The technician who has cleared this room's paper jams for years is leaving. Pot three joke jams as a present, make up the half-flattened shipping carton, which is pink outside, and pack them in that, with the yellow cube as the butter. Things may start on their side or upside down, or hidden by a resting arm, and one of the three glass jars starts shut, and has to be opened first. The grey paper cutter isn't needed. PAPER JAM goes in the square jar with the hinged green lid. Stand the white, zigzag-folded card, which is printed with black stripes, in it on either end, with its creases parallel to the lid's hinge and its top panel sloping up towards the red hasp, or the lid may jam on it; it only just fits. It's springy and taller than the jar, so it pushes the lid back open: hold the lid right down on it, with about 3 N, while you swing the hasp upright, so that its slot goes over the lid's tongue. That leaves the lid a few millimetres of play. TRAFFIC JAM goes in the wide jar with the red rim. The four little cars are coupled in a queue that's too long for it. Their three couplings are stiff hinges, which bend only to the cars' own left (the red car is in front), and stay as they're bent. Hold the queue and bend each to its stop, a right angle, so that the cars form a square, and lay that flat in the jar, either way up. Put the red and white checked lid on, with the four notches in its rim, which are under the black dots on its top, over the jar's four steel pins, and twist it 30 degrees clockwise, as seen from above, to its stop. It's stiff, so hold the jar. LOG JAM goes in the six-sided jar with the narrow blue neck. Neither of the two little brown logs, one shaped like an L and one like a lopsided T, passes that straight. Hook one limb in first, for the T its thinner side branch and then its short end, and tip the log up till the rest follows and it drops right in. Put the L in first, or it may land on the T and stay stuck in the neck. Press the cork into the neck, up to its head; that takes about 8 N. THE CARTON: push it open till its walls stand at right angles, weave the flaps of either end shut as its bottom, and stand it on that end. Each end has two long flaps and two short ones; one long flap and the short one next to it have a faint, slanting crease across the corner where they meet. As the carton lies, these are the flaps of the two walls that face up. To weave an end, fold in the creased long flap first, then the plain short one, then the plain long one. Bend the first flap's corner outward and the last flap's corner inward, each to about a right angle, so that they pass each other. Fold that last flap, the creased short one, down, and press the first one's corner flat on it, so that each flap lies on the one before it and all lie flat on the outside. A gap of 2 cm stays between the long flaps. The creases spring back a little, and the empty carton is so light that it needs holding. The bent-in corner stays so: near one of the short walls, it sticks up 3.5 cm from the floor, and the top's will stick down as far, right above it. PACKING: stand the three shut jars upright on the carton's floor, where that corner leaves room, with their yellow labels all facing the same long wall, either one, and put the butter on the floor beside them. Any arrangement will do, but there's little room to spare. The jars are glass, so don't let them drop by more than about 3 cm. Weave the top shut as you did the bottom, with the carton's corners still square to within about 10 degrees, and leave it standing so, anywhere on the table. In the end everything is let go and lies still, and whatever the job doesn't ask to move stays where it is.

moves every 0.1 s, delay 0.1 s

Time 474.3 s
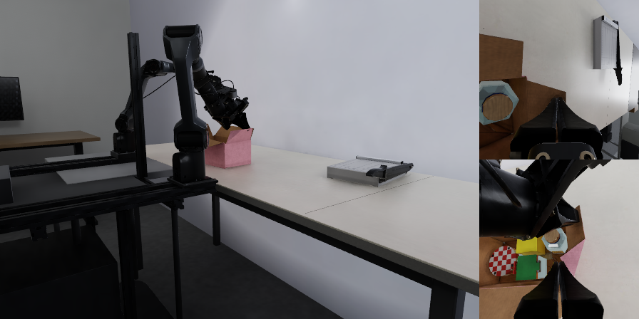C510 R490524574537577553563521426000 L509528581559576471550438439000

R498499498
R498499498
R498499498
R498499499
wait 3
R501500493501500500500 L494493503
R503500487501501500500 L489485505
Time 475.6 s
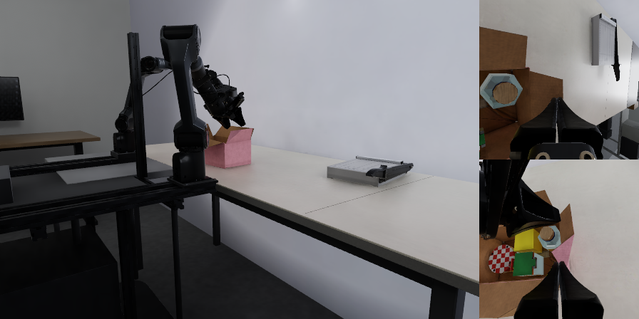C510 R491522568538575554562523425000 L502520583558576472551438439000

R507503480501504500500 L471467514501496498500
R506503482501503500500 L469467513501496498500
R505503487 L477475510501497498500
R504504489500502500500 L475477508500497497500
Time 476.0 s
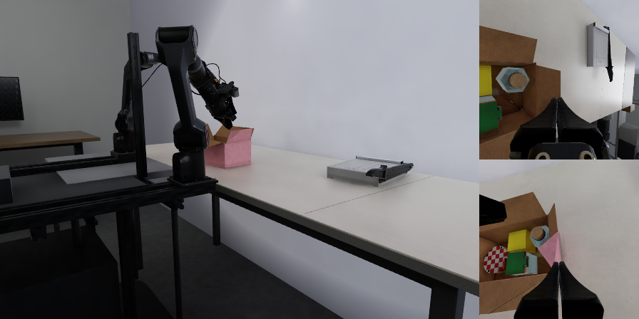C510 R493522562540574555560525424000 L494510586561575475551438441000

R504504490500502500500 L471476506500497497500
R504504489501503500500 L465473504500497497500
R503504491 L474477502500498497500
R503503495 L472480500
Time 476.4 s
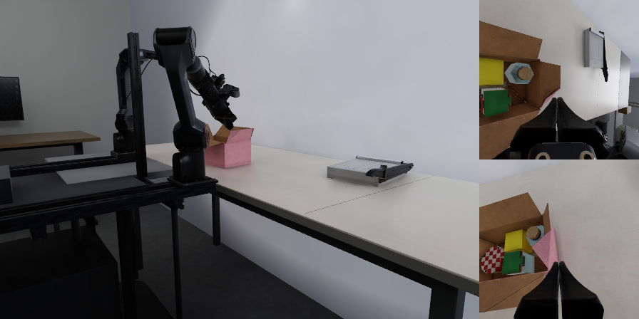C510 R493523560540573555558526423000 L485502588564573476551436442000

R503502497 L467482499500500497500
R503502497 L460480498500501497500
R502502498 L470484498
R502502498 L469488496500501498500
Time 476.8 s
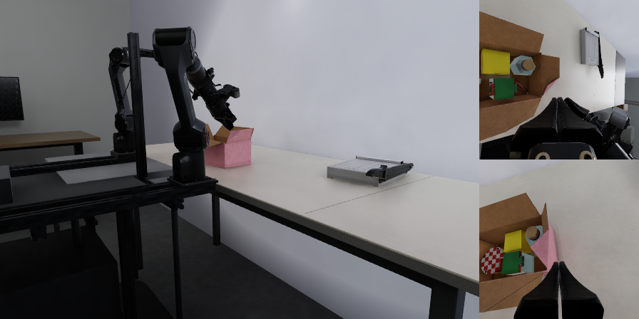C510 R493523559540573555558526423000 L474496587566571476549435442000

R502503498 L464492495501502498500
R502503498 L458492493
R502503498 L457500492501503500500
R502503498 L458508492502504502500
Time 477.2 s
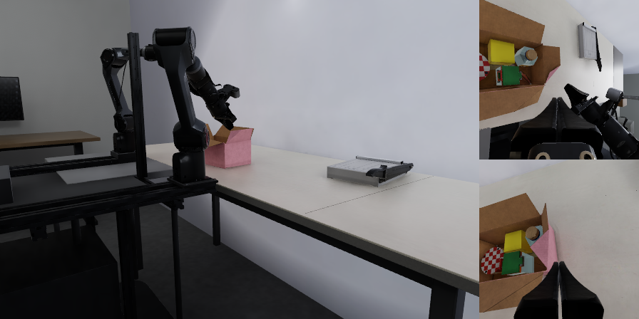C510 R493523559541573555558526423000 L462494584566570475547435440000

R502503498 L459515491503505504500
R502502498 L472511495502503503500
R501501499 L478518497503502505500
L480527497505502507500
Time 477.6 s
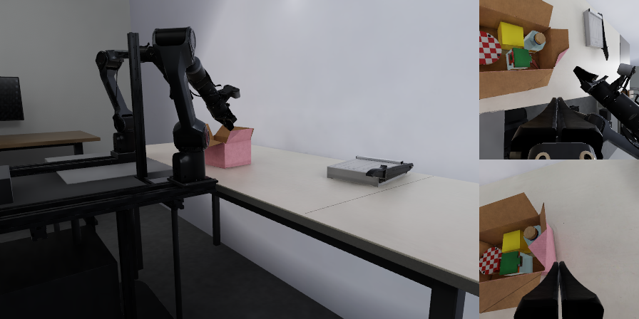C510 R494523559541573554557526422000 L452498581562574474547439436000

L477535496507503509500
L483527498505501507500
L488530500507500508500
L492537501509499510500
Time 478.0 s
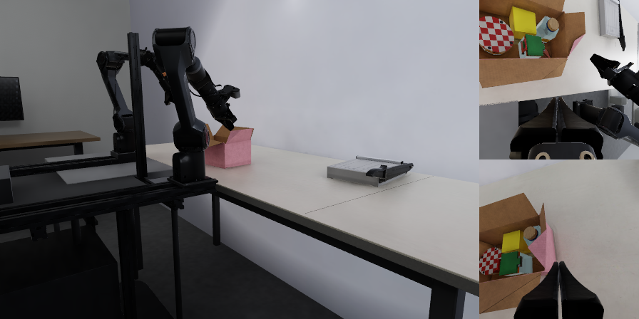C510 R494523559541573554557526422000 L446507580555581477549447431000

L492542502511499512500
L494545504512498513500
L496546506513497513500
L497541506512497512500
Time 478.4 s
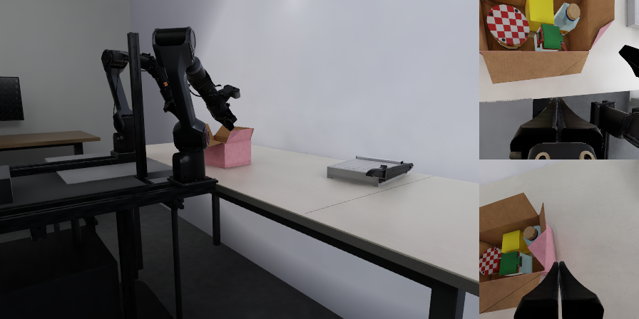C510 R494523559541573554557526422000 L444521581543590488557463426000

L498541507513496511500
L500543508514496511500
L501537508512496510500
L503536508512495509500
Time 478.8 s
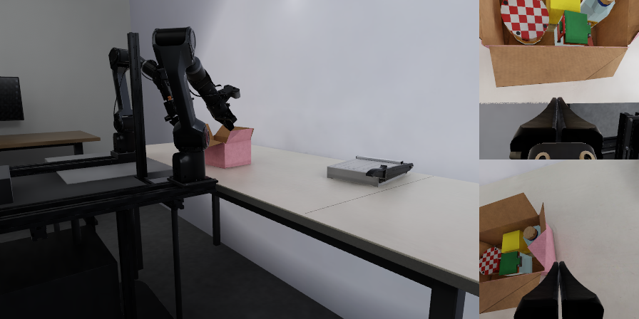C510 R494523559541573554557525422000 L444535583530595503563482425000

L506537507513495509500
L505527506510496506500
L505513508507497504500
L507501509506498503500
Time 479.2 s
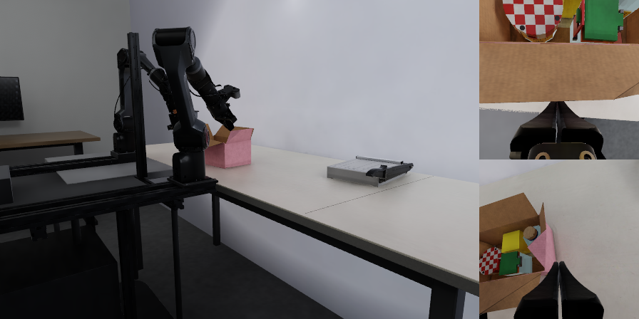C510 R494523559541573554557525422000 L445544584522596515567496426000

L509488511504498502500
L509479513503499501500
L509473514
L509469513
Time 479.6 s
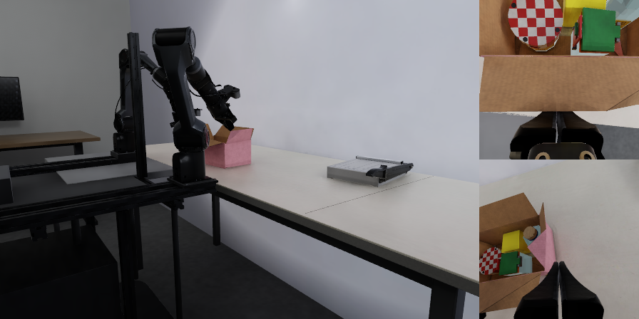C510 R494523559541573554557525422000 L448540587521596519567500426000

L511470516
L513471518
L517477521
L519481522
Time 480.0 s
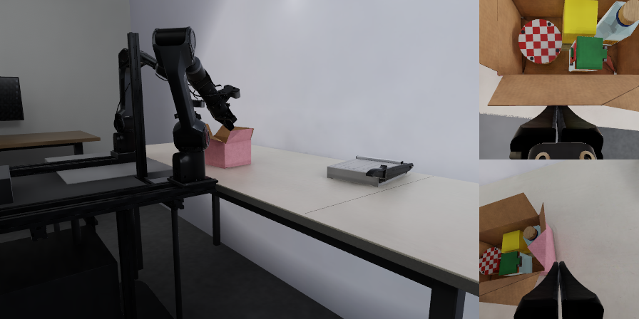C510 R494523559541573554557525422000 L453531592520596519568500426000

L521488523
L522495524
L522505523
L521511521
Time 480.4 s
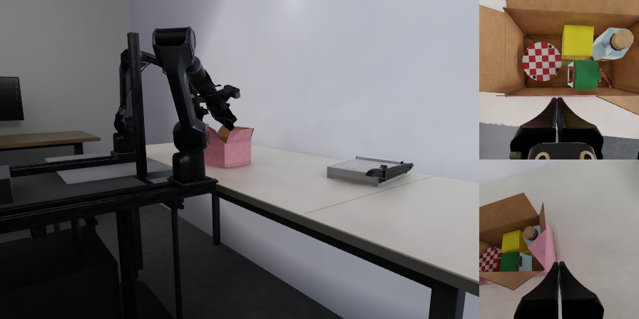C510 R494523559541573554557525422000 L459529598520596519568500426000

L516510516
L513512511
L511512508
L510513507
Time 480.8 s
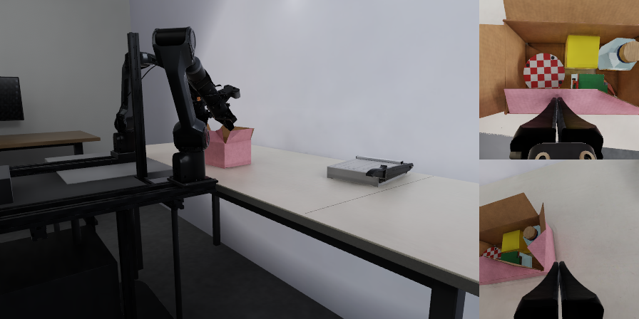C510 R494523559541573554557525422000 L463533602519596519568501427000

L509512506
L506511506
L504511505
L503512505
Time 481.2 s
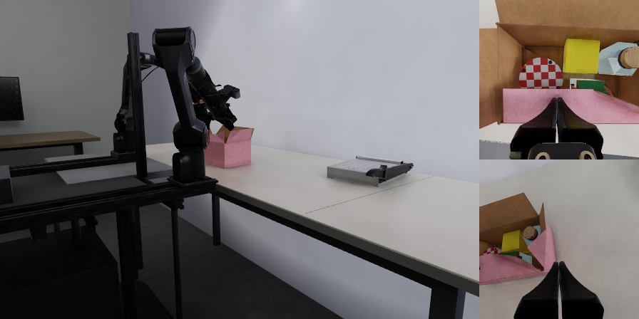C510 R494523559541573554557525422000 L465535603519596518568500427000

L503513505
L503513504
L502511504
L501509504
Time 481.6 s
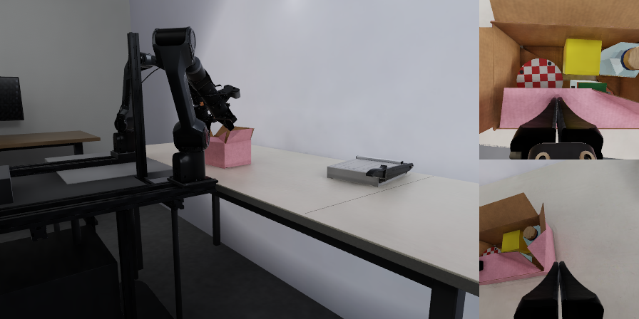C510 R494523559541573554557525422000 L465537603520596518568500427000

L501507504
L501507504
L500506504
L500506504
L500506504
L500506504
L500506504
